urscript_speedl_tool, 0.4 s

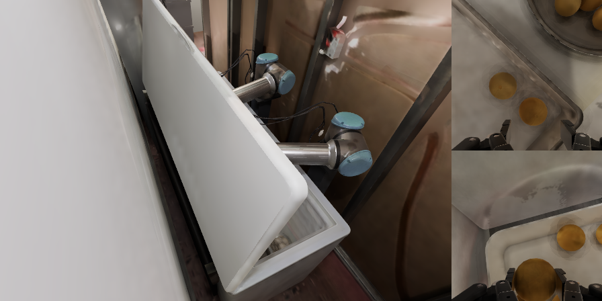R -201 1360 981, -17 91 39, 98 11 17, 50. L -59 1380 643, 0 100 0, -36 0 -93, 63. Camera 1471, 0 75 66, 100 0 0

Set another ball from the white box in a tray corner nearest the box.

speedl(in_tool([0.000, 0.002, 0.002, 0.00, 0.00, 0.00]), a=5) # right
rq_move(228) # right
speedl(in_tool([0.061, 0.093, 0.005, 0.00, -0.10, -0.36]), a=5) # left
rq_move(73) # left
